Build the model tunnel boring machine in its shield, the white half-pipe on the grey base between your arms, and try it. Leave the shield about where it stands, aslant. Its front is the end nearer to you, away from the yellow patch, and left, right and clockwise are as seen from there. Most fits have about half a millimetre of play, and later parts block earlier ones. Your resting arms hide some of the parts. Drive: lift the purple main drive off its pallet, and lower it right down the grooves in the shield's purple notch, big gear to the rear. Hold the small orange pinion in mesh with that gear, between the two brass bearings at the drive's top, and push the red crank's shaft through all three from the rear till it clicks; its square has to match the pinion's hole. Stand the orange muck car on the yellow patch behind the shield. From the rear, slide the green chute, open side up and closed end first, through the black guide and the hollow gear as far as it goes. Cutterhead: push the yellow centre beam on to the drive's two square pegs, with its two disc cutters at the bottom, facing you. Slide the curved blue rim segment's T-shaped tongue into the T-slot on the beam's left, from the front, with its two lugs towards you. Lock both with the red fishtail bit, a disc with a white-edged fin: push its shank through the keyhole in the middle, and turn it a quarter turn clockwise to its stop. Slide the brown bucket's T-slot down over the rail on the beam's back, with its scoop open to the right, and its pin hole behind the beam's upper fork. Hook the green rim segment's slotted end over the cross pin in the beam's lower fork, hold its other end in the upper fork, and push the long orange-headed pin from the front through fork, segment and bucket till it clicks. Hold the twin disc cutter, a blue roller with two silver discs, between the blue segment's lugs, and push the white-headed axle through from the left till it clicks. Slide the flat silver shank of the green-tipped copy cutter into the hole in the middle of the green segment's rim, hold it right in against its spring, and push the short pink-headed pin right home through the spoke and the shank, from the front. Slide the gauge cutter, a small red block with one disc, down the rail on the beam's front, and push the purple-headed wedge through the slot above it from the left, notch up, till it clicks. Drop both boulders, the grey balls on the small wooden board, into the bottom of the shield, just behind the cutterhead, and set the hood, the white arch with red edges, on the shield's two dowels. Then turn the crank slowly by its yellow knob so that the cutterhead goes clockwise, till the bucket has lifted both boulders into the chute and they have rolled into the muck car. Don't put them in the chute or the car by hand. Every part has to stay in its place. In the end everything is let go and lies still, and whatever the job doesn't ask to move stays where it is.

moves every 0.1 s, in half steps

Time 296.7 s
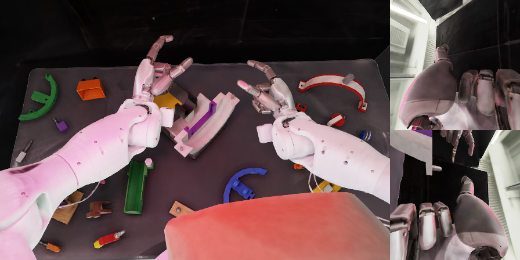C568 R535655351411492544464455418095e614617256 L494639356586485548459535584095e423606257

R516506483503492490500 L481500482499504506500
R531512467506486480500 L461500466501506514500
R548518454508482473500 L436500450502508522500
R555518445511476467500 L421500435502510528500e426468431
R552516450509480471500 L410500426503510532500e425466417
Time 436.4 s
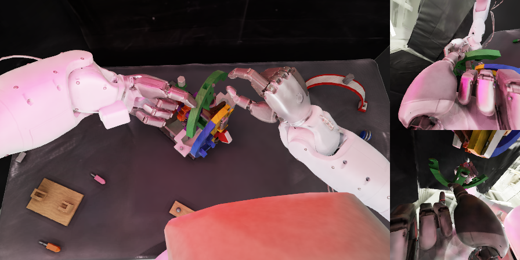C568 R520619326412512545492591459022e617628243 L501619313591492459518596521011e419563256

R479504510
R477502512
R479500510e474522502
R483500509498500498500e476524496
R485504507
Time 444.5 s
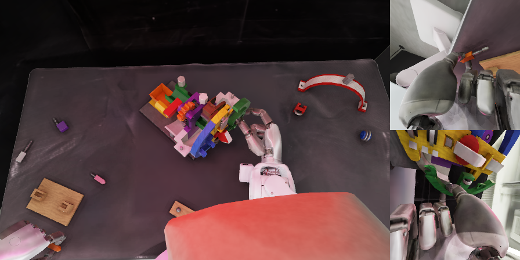C568 R533667329429493570437462432013e591654212 L411688246513599494535502594010e397576190

R469502509 L577452533494508501493
R477498508 L599454543494512499493
R496498504 L609458544492514499493e494494526
L612460548494514499493e490500541
Re487504493 L614464546494514499493
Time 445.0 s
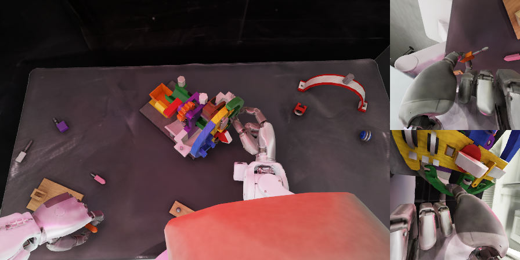C568 R530667331429492570437462432013e588654214 L439676258511598486545508589010e397576194

Re485504491 L614464546496514502493
L614464546496514502493
L616464546496514502493
L621464545498516504493
L619464542500516504493
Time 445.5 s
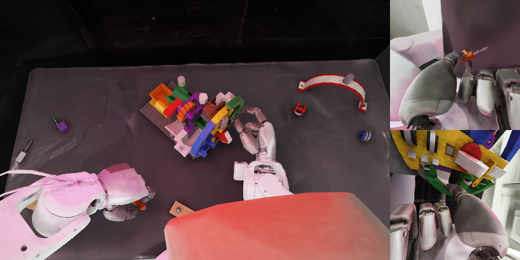C568 R530667331429492570437462432013e587654213 L470666270506598481556512582010e396583216

L619464540501514506493
L621464541503512508493
L623462541505512508493
L617462540505510508493
Re489502493 L615464536505510508493
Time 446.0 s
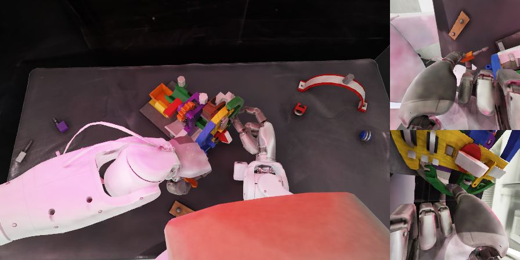C568 R530667331429492570437462432013e586655213 L502656282497599484562514577010e409588247

Re489502493 L609470536505508508493
L601474537505506510493
L593478540503506510493
L589482544501504508493
L580488547497500506493
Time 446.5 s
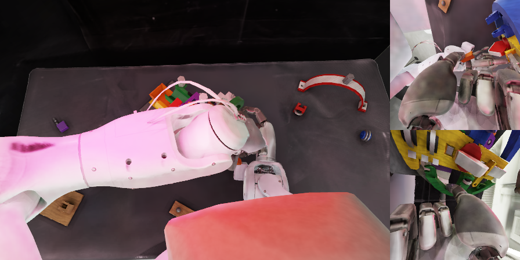C568 R530667331429492570437462432013e585655212 L527651294488598487564518575010e433589268

L576492553497500506493
L565496560495500508493e589474536
L554500567491498507493e590468530
L521500556496498504493
L491502539
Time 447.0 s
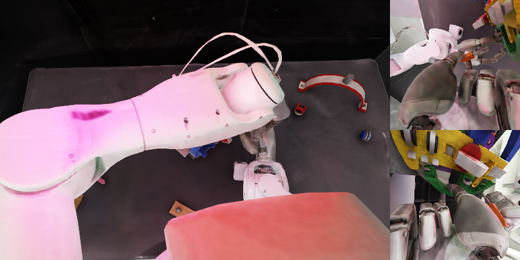C568 R530667331429492570437462432013e585655212 L538650309483597482562524575010e452585276

L488500521
L497498506
hold
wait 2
R498502500498502502490
R494502499
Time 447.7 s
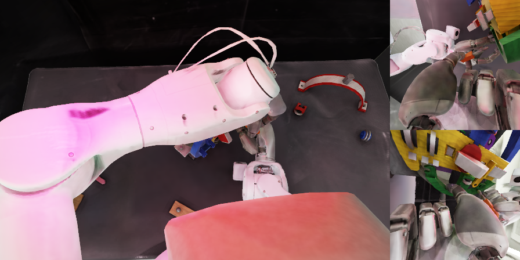C568 R530667331430492571437461433013e585655212 L537650311483597482561524575010e451584276

R494502499498502502490
R496502500
R498504500
R500506500
R500504500
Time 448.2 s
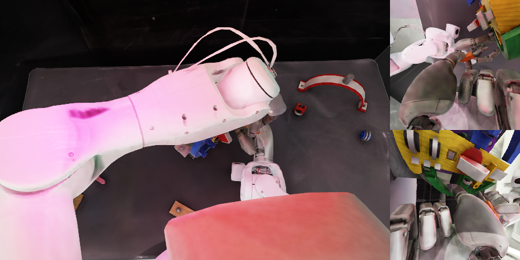C568 R529668331430493571436461434013e584655212 L537650311483597482561524575010e452584276

R500504500
R500504500
R500504500
R500506500
R500508500
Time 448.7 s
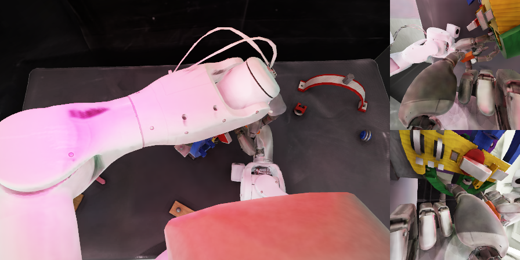C568 R529670331430493571436461434013e583655212 L537650311483597482561524575010e452584276

R500508500
R498506502
R498506500
R498506500
R500506500
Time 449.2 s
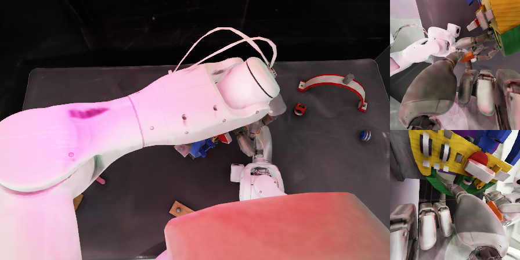C568 R529672330430493571436461434013e583655212 L537650311483597482561524575010e452584276

R500506500
R498506500
R498504500
hold
hold
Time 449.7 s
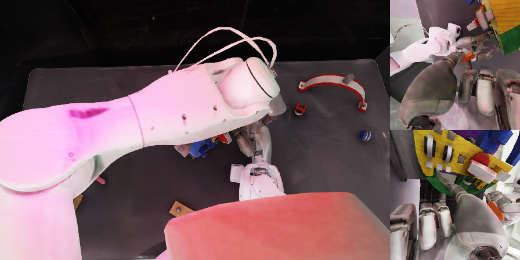C568 R529672330430493571436461434013e582655212 L537650311483597482561524575010e451584275

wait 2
L498500502
L496500504
L494500503
L494500505500502498493
L494500505
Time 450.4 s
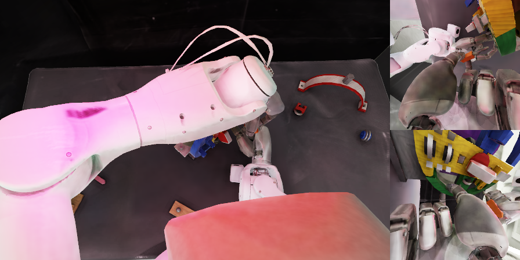C568 R529673330430493571436460434013e582655212 L536650312484597482562524574010e451584275

L494500505
L494500505502500498493e494484499
L494500505e494484499
L492500505
L494500503
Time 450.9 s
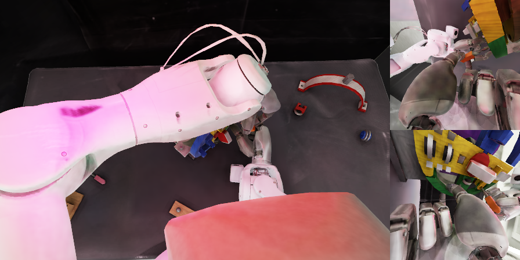C568 R529673330430493571436460434013e582655212 L535650313484597483562523575010e450582275

L496500504
L498500504
L498500504
L495500506
L494500505
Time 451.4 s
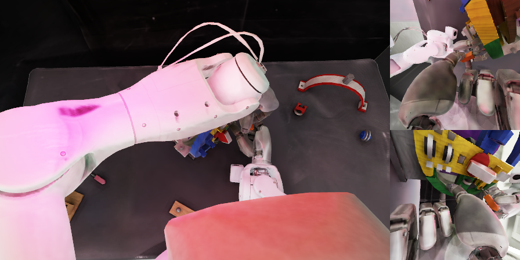C568 R529673330430493571436460434013e582655212 L534650314484597483563523575010e449582275

L494500505
L495500506
L495498506
L494500505
L493500507
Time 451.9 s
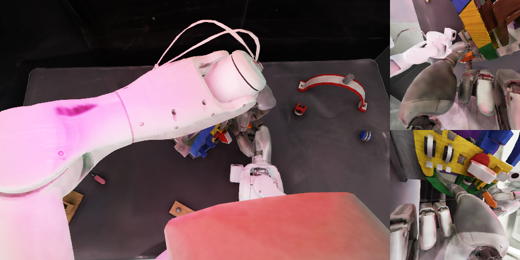C568 R529673330430493571436460434013e582655212 L532650315484597483563523575010e449581275

L495500506
L495500506
L493500507
L493500507
L493500507
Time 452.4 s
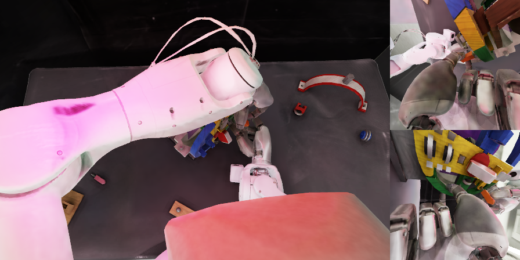C568 R529673330430493572436460434013e582655212 L531650316484597483563523575009e448581275

L494500505
L495500506
L495500506
L494500505
L493500507
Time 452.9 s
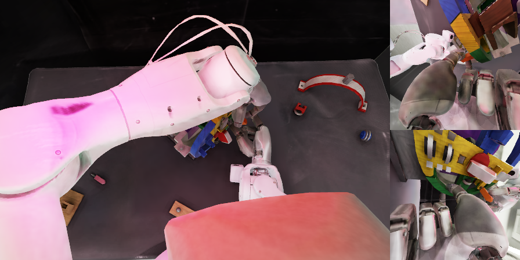C568 R529673330430493571436460434013e582655212 L530650317485597483563523574009e448581275

L493500507
L495500506
L495500506
L494500505
L493500507
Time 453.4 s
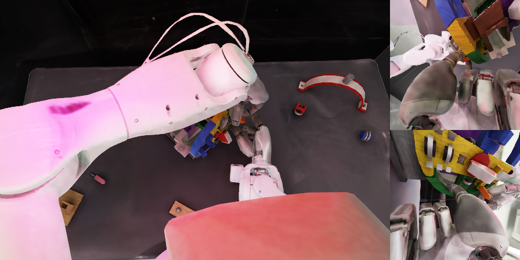C568 R529673330430493572436460434013e582655212 L529650319484597483563523575009e448581275

L495500506
L498500504
hold
hold
hold
L498500502502500498514
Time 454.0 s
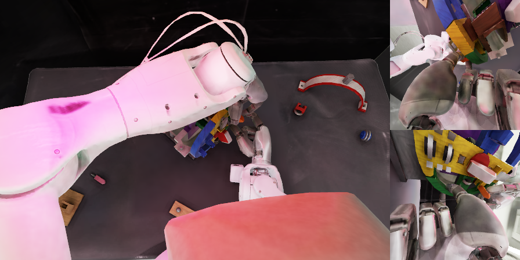C568 R529673330430493572436460434013e582655212 L528650319485597483563523574010e447581275

hold
L498500502500500500496
L502500498500500500491
hold
hold
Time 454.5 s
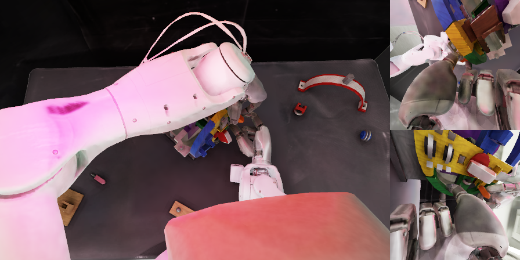C568 R529673330430493572436460434013e582655212 L528650319485597484562522575010e447581274

hold
hold
L498498500500500500514
L496496502500500500514
L498494502500500500507
L500494502
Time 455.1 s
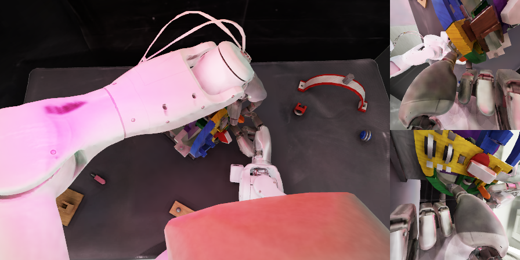C568 R529673330430493572436460434013e582655212 L528649320485598484563522575021e447580274

L500494502
L500494500
L500492500
L500492500
L500494500
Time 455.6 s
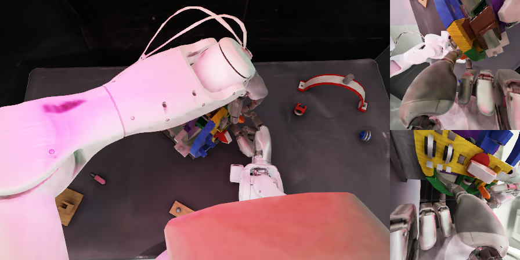C568 R529673330430493572436460434013e582655212 L528647320485598484563522575021e447580274

L500496500
L500494498
R500500500 L500492500
R502498500500500498490 L500492500
R502498502 L500494500
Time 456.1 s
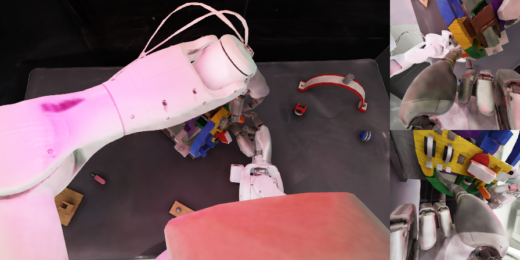C568 R529672330430493571436461434013e582655212 L528646320485598484563522575021e447579274

L500494500
R500498500502500498490 L500492500
L502492500
L502494500
L500494498
